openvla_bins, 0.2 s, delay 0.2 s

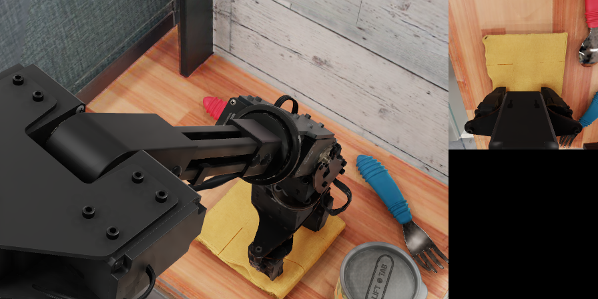R 59 83 645, 1 55 84, 66 -63 41, 49. Camera 601, 0 -57 -82

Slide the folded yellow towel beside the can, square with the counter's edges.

128 128 128 129 128 127 255
